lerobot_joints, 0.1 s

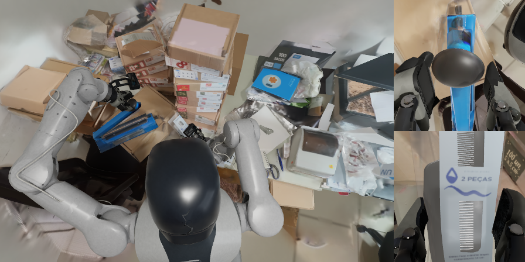R joints -161 94 98 -99 51 5 -63, 462 -3 118, 66 67 -35, 71 -70 -1, 71. L joints 136 44 -151 -78 -26 -44 -68, 500 218 416, 14 -38 -91, -94 -35 0, 48. Camera 24 -40 1273, 35 -2 -94, -9 -100 -1
{"right_j1.pos": -161.2, "right_j2.pos": 94.4, "right_j3.pos": 98.0, "right_j4.pos": -98.8, "right_j5.pos": 50.6, "right_j6.pos": 4.8, "right_j7.pos": -62.8, "right_grip.pos": 59, "left_j1.pos": 136.1, "left_j2.pos": 44.2, "left_j3.pos": -151.2, "left_j4.pos": -77.7, "left_j5.pos": -26.2, "left_j6.pos": -44.2, "left_j7.pos": -68.2, "left_grip.pos": 40}

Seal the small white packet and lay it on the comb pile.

{"right_j1.pos": -161.0, "right_j2.pos": 94.3, "right_j3.pos": 98.0, "right_j4.pos": -98.7, "right_j5.pos": 50.6, "right_j6.pos": 5.0, "right_j7.pos": -63.1, "right_grip.pos": 45, "left_j1.pos": 136.1, "left_j2.pos": 44.2, "left_j3.pos": -151.2, "left_j4.pos": -77.7, "left_j5.pos": -26.2, "left_j6.pos": -44.2, "left_j7.pos": -68.2, "left_grip.pos": 25}
